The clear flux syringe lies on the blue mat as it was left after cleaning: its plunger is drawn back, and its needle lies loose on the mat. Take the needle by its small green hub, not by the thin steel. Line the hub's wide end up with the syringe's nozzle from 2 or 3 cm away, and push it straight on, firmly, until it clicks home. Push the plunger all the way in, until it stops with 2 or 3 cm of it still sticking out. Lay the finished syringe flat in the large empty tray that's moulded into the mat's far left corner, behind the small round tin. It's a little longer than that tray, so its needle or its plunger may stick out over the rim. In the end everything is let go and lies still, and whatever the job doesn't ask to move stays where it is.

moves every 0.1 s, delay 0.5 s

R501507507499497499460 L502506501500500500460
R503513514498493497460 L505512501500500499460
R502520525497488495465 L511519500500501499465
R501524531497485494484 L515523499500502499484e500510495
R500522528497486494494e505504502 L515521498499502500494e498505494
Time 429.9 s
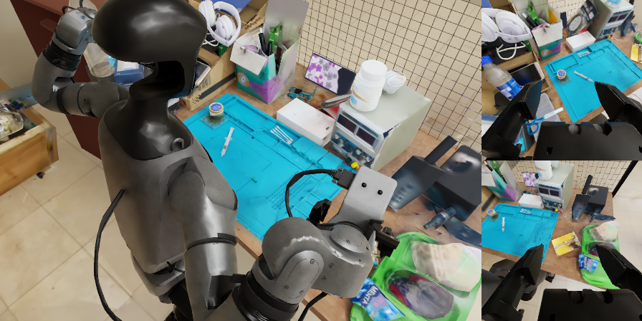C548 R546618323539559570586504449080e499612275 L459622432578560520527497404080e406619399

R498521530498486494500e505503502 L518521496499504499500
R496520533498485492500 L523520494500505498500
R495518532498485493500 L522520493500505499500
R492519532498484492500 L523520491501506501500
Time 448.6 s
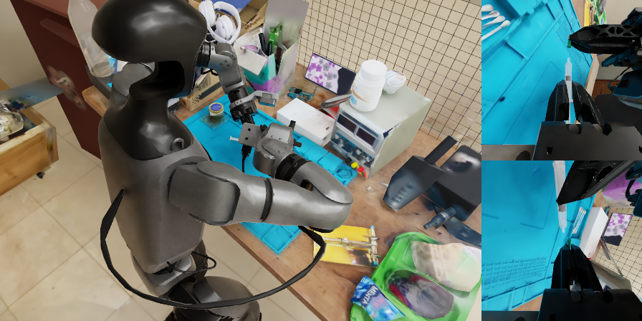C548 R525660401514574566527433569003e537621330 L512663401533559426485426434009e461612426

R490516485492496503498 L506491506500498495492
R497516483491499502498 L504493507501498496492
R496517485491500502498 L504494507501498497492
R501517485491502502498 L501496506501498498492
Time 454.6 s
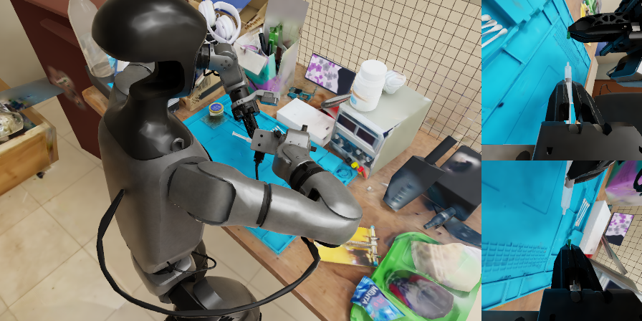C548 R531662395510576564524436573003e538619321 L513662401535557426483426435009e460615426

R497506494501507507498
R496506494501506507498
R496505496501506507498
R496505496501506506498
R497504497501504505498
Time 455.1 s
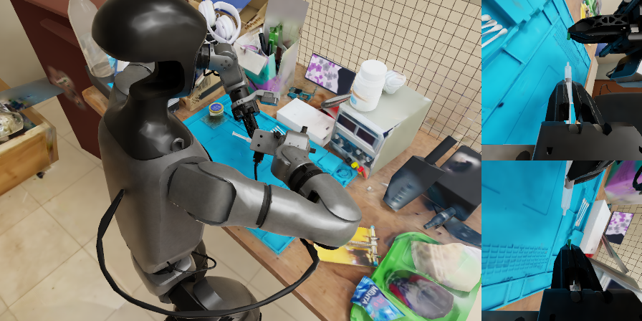C548 R531662394511576564529436571003e538620320 L513662401535557426483426435009e460615426

R498503498500502503498
R498502499
R498502499
R498502499
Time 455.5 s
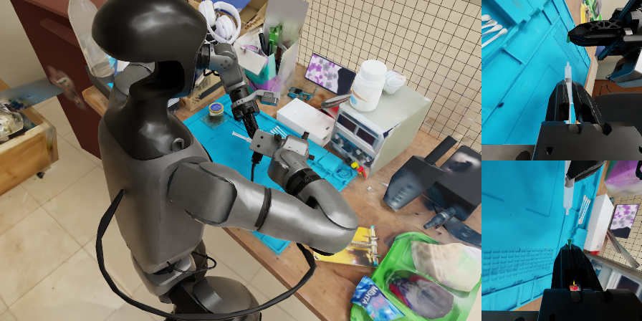C548 R530664393510575565539437567003e537622319 L513662401535557426483426435009e460615426

R498502499
R498502499
R499501499
hold
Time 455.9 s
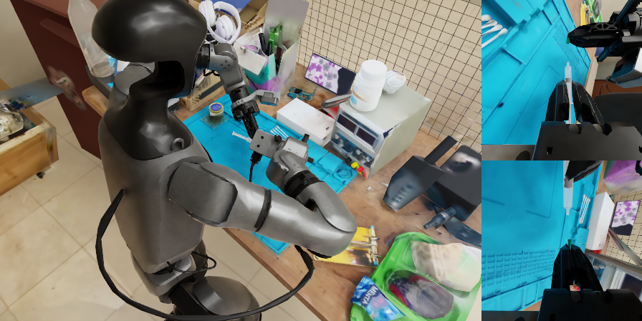C548 R530664393510575565541437566003e537623319 L513662401535557426483426435009e460615426

hold
R496501500
R493501501
R490501503
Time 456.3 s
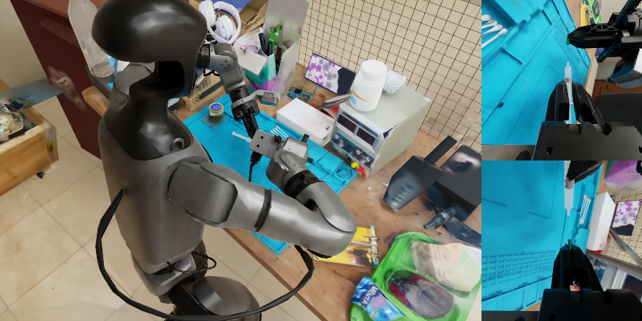C548 R530664393510575565541437566003e537623319 L513662401535557426483426435009e460615426

R491500503
R492498504
R492498504
R491498505
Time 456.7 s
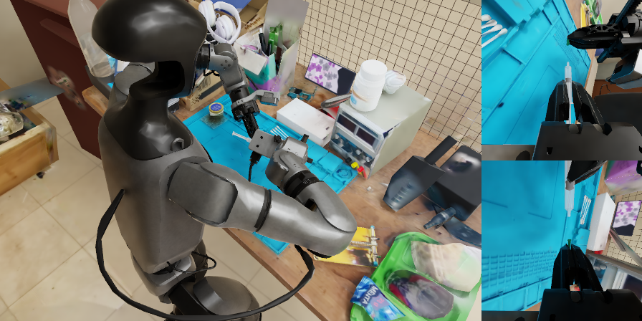C548 R529664393509575565542438566003e537623320 L513662401535557426483426435009e460615426

R491498504
R491499504
R491499504
R491499504500498499498 L501498499
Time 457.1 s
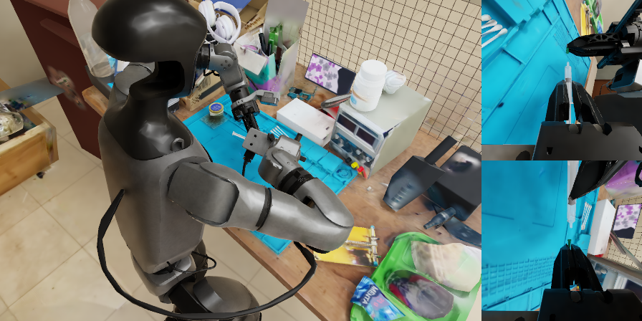C548 R525664394509576565542438566003e536624323 L513662401535557426483426435009e460615426

R492499503 L502498499500500498491
R482496507502493502498 L506494496499501496491
R471495511504489504498 L510490493498501494491
R460493515506484506498 L514486490497502492491
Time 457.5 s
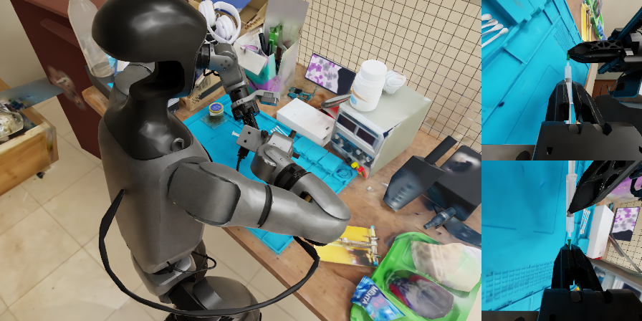C548 R523663396510576565543438566003e536625326 L513662401535557426484426435009e460615426

R449490520507480507498 L518482486496503490491
R451490518507481507498 L518482487496503489491
R456490514506483506498 L516483487495503490491
R458489513506483505498 L517482486495503489492
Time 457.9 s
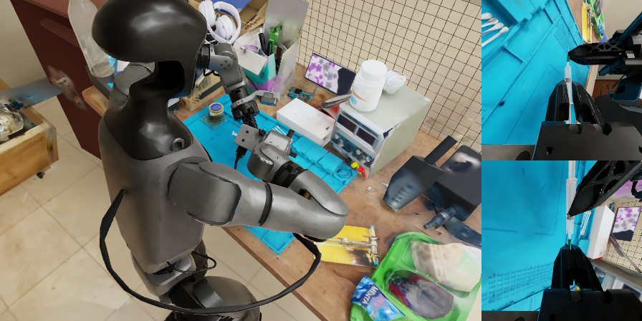C548 R522664396510576564543439566003e536625328 L513662401535558426484426435009e460615426

R458489513506483505498 L517482486495503489492
R468491509505486503498 L513485489496503491492
R477492505504489502498 L509488491496502493492
R482494503503491501498 L507490492496502494492
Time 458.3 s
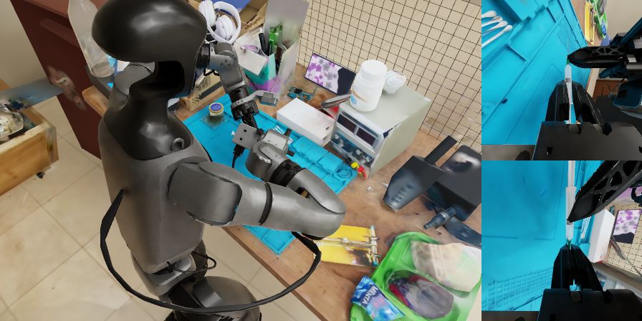C548 R521664397509576564543439566003e535626329 L513662402535559427485427433009e460615426

R481495504503491502498 L507491493497502495492
R485496503502493501498 L506493495497501496492
R489497502502495501498 L504494496498500497492
R492498501501496500498 L503495497498500497492
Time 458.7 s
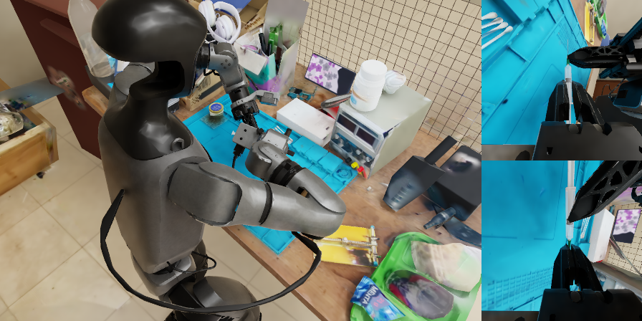C548 R521664397509576564543439566003e536626329 L513662402535559427485427434009e460615426

R494499501501497500498 L503497498
R496499501 L502497499499500498492
R498499500500498500498 L501498499
R498500500500498500498 L500499500
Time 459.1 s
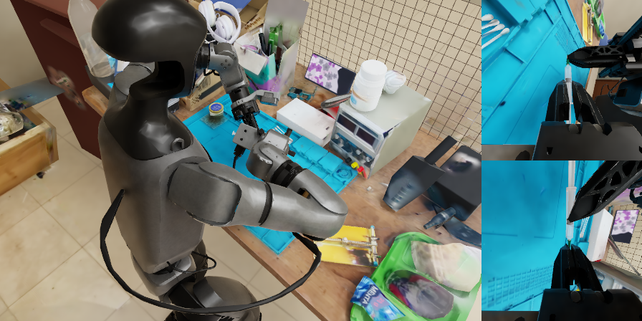C548 R521663397509576565542438566003e536626328 L513662401535558426484426435009e460615426

R500501499500500499498 L499499501499500500492
R501501499 L499500501
hold
hold
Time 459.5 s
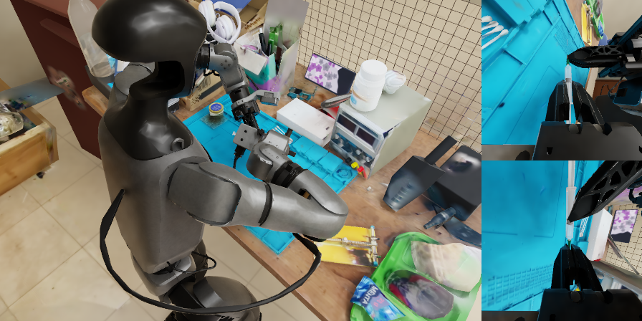C548 R521663396509575565542438566003e536625328 L513662401535557426483426435009e460615426

hold
hold
R500496495499500499518
R499492491499500500518
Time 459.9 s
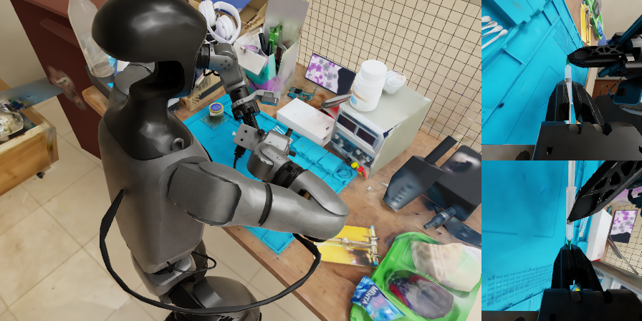C548 R521663396509575565542437566003e536625327 L513661401535557426483426435009e460615426

R496485489502500498513 L504499500501498499492
R493480491506499496500 L508499499502497498492
R491482499511498491500 L517496496502496495492
R490488505514497488500 L523494493502495493492
R491493507516496486500 L529493491502494492492
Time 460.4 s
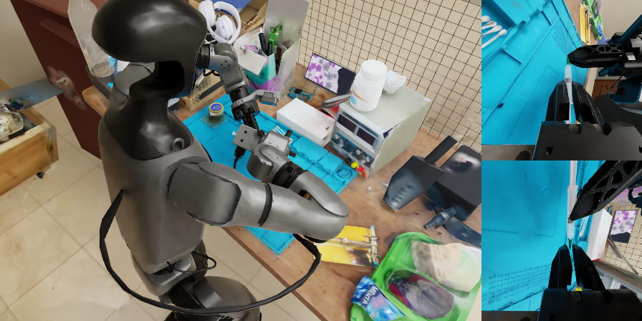C548 R522663394510576564541438567018e536625327 L513661401535556425482426436009e460615426

R493494505517496485500 L532493491502493491492
R495497502518495485500 L535492490503492490492
R494499501518493485500 L536492492503491490492e511517494
R495501501518493485500 L536491492503492490492e512518493
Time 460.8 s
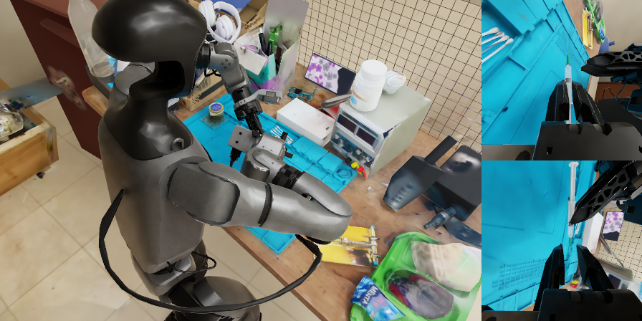C548 R519657393514568572535429561020e536624326 L518661401541558429482429432009e461616425

R495503503517492486500e491516480 L535490493503493490492
R496502503511494491500e492513484 L523492499504494493492
R502502509508494492500 L519495498503495494492
R507500516507494493500 L518496497502496494491
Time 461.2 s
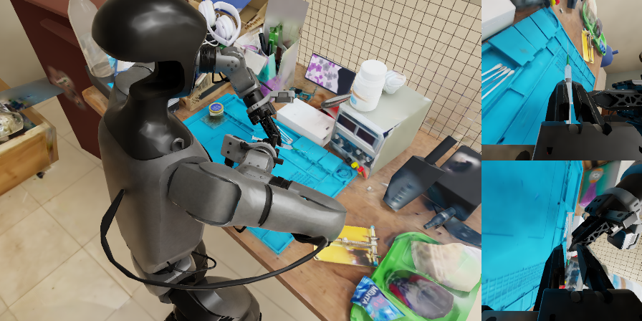C548 R518657394521549585518413546020e535628325 L529660398553556436481434427009e465618424

R508503512505496496500 L515495495501497495491
R505505511502498498500 L511497498501497497491e505510495
R503504511 L507498499e503510496
R502504512501499500500 L505497498
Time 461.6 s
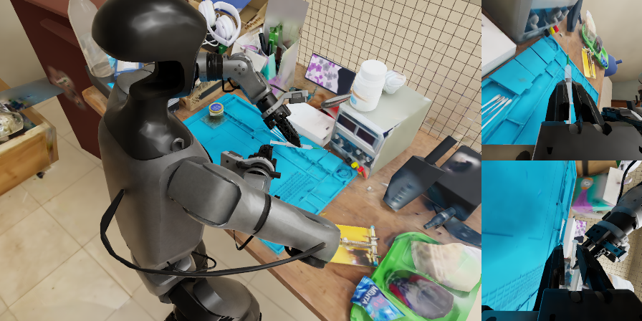C548 R517658395520534592504406534020e533631320 L538658396561554442481439423009e468622422

R503502511 L504497501501499498492
R502501508501499500500 L503499499
R500500508 L502499498
R499500508 L501499497
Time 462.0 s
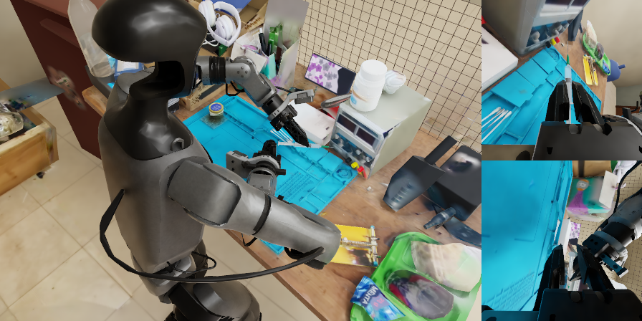C548 R520660399519529594498405530020e533631320 L542657394565552444481440422009e470624421

R499500509 L500499497
R500500508 L500499497
R500499506 L500499497
R499498504 L500499498
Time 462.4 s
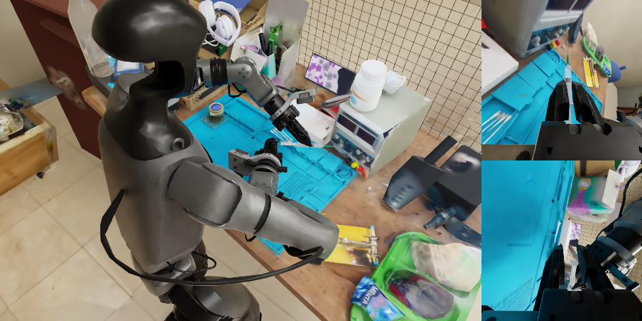C548 R521661402518529594497405530020e533632322 L543657395566552446481441421009e471625420

R499498502
R499498502
R499498502
R499498502
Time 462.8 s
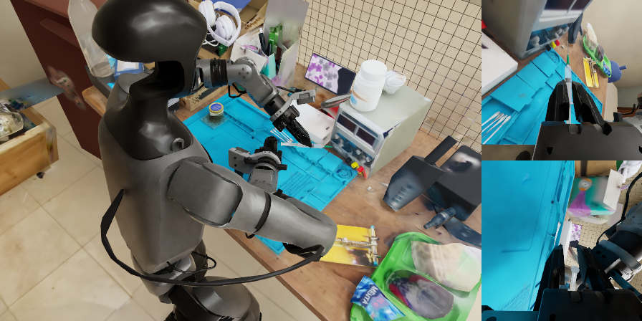C548 R521662404518529594497405530020e532633323 L543657395567551446481441421009e471625420

R499498501
hold
hold
hold
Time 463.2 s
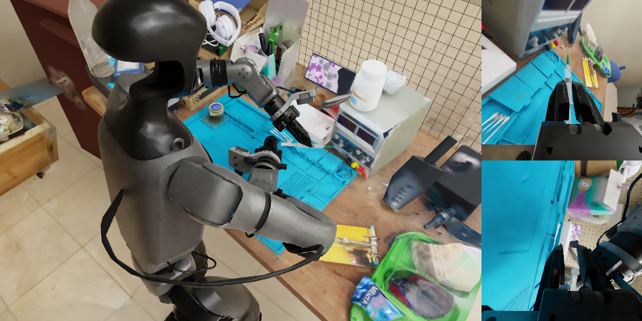C548 R521662404518529594497404530020e532633324 L543657394567551445481441421009e471626420

R501499501500500500480 L499500500
R502498501500500500480 L498500500
R504498500500500500492 L496500501
R505499499 L495500503
R509500498500501499500 L494501504
R512499498500502498500 L493502503500500501492
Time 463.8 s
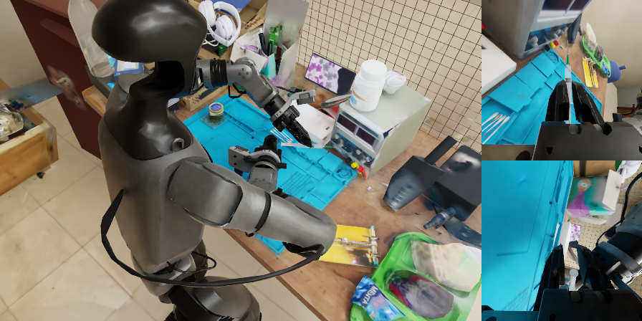C548 R521661405518528594498404529008e532632324 L543657394567551445481441421009e470626420

R517500497500504497500 L492504503500500503492
R524500496499506496500 L490508503500500504492
R527500495499507495500 L488511503500500506492e494506500
R529500494499508495500 L487513504501500506492
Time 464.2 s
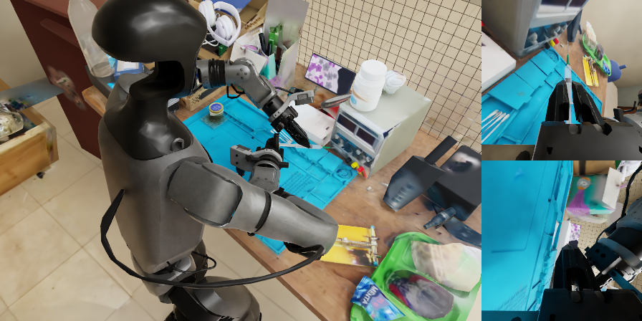C548 R521661405517528594498404529000e533632323 L542657395566551445480442421009e469626420

R531498495500509494500 L487515504502500506492
R538497493500512493500 L485517505502500507492
R543497492499513492500 L483520505502501509492
R549497490499515491500 L479522505502501510492
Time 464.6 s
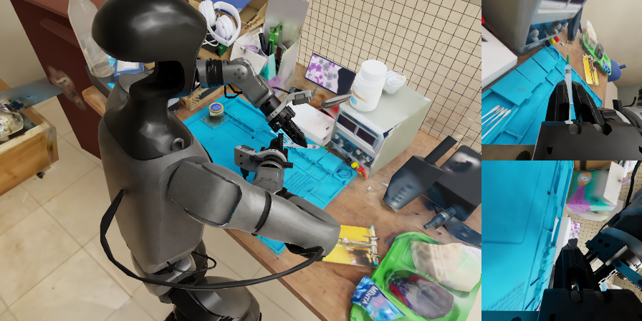C548 R526661404520529594496405530000e533631322 L540658395566552445481441422009e468626421

R552497488499516490500 L477524505502502511492
R555496487499518490500 L476524503501502512491
R555495486499518490500 L477524503501502512491
R554495485498519490500 L477525502501502512491
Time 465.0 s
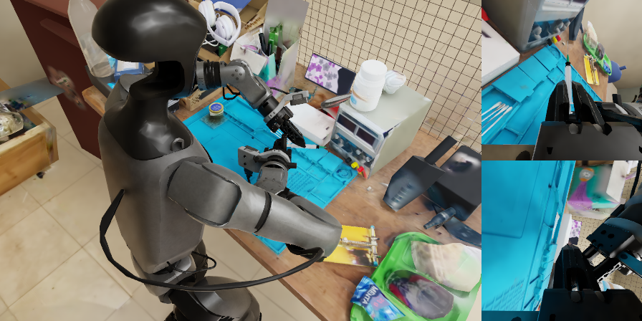C548 R526661405519528594496405529000e534630322 L540658396568551447482441421009e467628421

R538496487499515492500 L482518500501503510491
R525496489499511494500 L485513499500503508491
R515497492499508496500 L488509498500502506491
R514499493499507496500 L490509499500501506491
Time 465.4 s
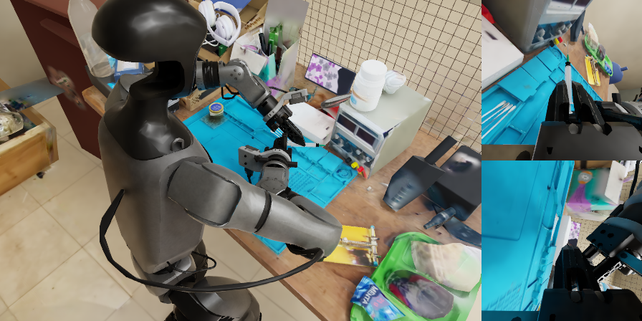C548 R526661406517527595496404528000e534630322 L540658397569551448482442420009e466628421

R509499495500505496500 L493506500500501504491
R504499497500503497500 L494504500500501503492
R501499498500502498500 L496502500
R498500499500501499500 L498501500500500501492
